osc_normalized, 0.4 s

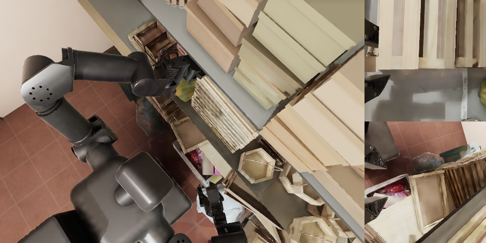R 242 -162 420, 24 54 -81, 91 -41 0, 46. L 542 205 768, 85 -3 -52, 1 100 -3, 46. Camera 156 -89 1531, 18 22 -96, 78 -63 0

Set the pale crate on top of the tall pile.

[0.000, 0.000, 0.000, 0.000, 0.000, 0.000, 0.11, -0.431, 0.001, 0.268, 0.000, 0.000, 0.000, 0.10]
